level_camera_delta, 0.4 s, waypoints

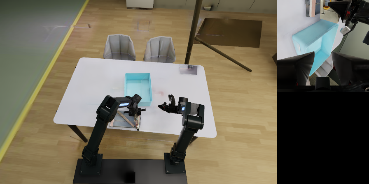R 166 1007 516, -73 54 43, -63 -77 -10, 32. L -14 1114 496, 20 98 1, -98 20 -4, 20. Camera 1216, 0 84 54, 100 0 0

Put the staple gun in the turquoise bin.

R479514499500496500501 L505484509506481468480
